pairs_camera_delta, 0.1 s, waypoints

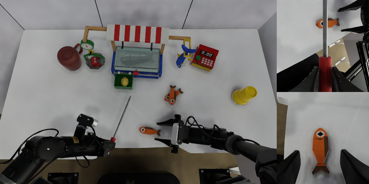R 83 159 707, -86 2 51, 16 -94 31, 54. L -97 179 601, 65 19 74, 73 10 -67, 16. Camera 757, 0 -31 -95

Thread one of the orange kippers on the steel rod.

R: position x=-20 y=+1 z=+11 rotation rx=-0.3 ry=+0.6 rz=+0.4 | L: position x=+1 y=-1 z=-1 rotation rx=+0.3 ry=+0.2 rz=+0.3 grip=-16
